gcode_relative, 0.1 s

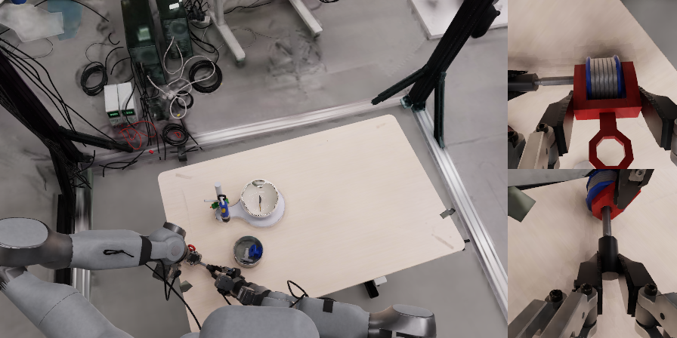R 328 143 18, 49 68 -54, 87 -34 36, 16. L 364 216 40, 21 -9 -97, 35 94 -1, 50. Camera 35 15 1315, 46 1 -89, 6 -100 2

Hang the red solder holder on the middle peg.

T1 G91 G1 X-0.4 Y-0.1 Z0.0 A0.0 B0.0 C0.0 S0.0
T2 G91 G1 X0.0 Y0.0 Z0.0 A0.0 B0.0 C0.0 S8.6
